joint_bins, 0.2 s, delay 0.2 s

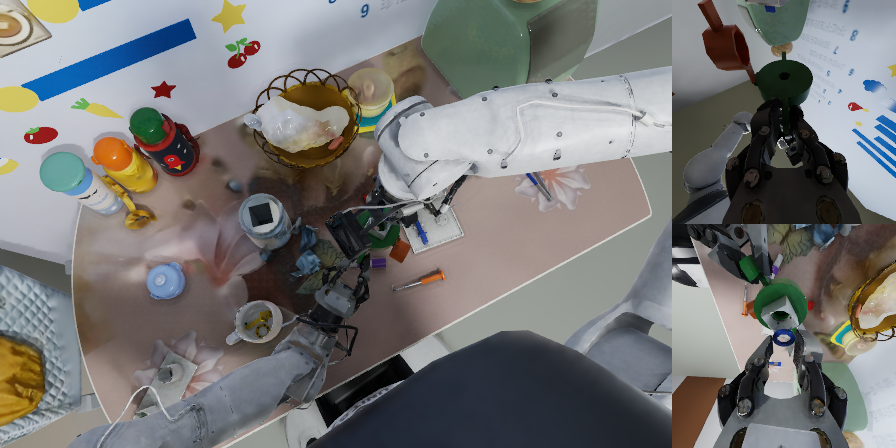R joints 48 -40 -43 -120 4 -30 66, 334 -205 241, 0 5 -100, 100 1 0, 29. L joints 28 -70 30 -93 -153 -30 -51, 300 -133 185, 43 -88 20, 89 45 4, 8. Camera 213 -20 914, 22 -14 -97, -54 -84 0

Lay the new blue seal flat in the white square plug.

128 126 129 128 129 129 128 54 135 126 121 135 135 133 129 0
